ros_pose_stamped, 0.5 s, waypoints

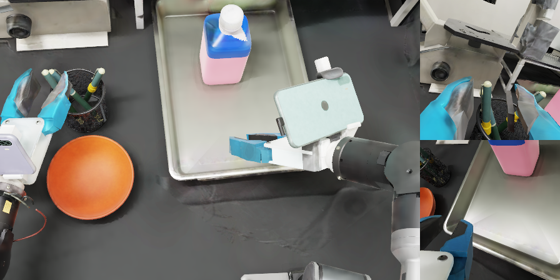R 247 -167 152, 52 44 -74, 25 -90 -36, 26. L 412 137 139, 94 -32 -13, -27 -91 33, 27. Camera 4 3 866, 34 -15 -93, -18 -98 9
right_pose: {position: {x: 0.2472, y: -0.1667, z: 0.1519}, orientation: {x: -0.930, y: -0.067, z: -0.292, w: 0.213}}
right_gripper: {position: 0.0255}
left_pose: {position: {x: 0.4117, y: 0.1370, z: 0.1388}, orientation: {x: 0.751, y: 0.001, z: 0.624, w: 0.217}}
left_gripper: {position: 0.0270}

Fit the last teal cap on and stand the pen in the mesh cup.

right_pose: {position: {x: 0.2470, y: -0.1665, z: 0.1519}, orientation: {x: -0.930, y: -0.066, z: -0.292, w: 0.213}}
right_gripper: {position: 0.0259}
left_pose: {position: {x: 0.3712, y: 0.1511, z: 0.1658}, orientation: {x: 0.753, y: 0.000, z: 0.622, w: 0.215}}
left_gripper: {position: 0.0275}
